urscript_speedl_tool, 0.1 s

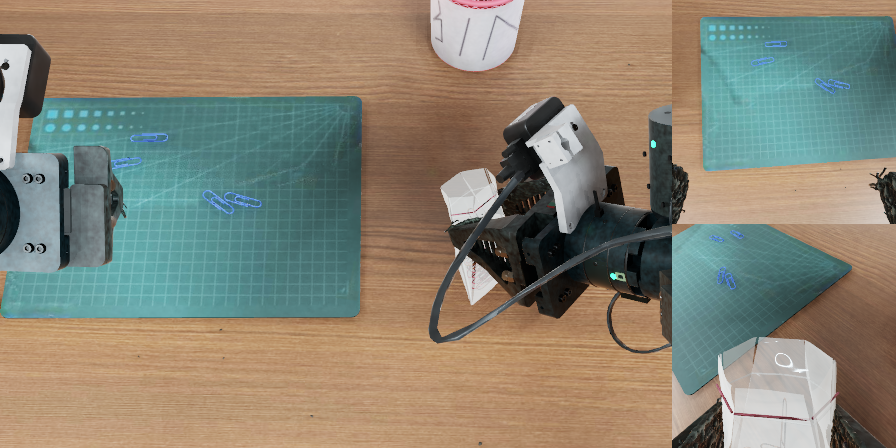R 90 643 371, -71 50 49, 65 20 73, 48. L -205 527 327, 12 80 59, 99 -8 -9, 92. Camera 715, -3 87 50, 100 3 0

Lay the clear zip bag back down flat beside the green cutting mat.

speedl(in_tool([-0.013, 0.031, -0.042, -0.24, -0.25, 0.29]), a=5) # right
rq_move(138) # right
speedl(in_tool([-0.029, -0.134, -0.060, 0.22, 0.33, -0.14]), a=5) # left
rq_move(0) # left
